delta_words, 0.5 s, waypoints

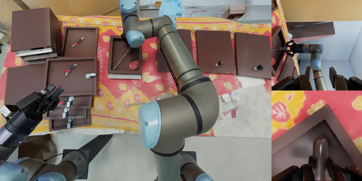R -33 688 441, 0 100 1, 81 1 -59, 30. L -301 398 80, 59 3 80, 2 -100 2, 40. Camera 730, 0 98 19, 100 0 0

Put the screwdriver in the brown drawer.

R down 15 near 1 tipaway 0 open 14 L right 0 tipaway 0 open 1
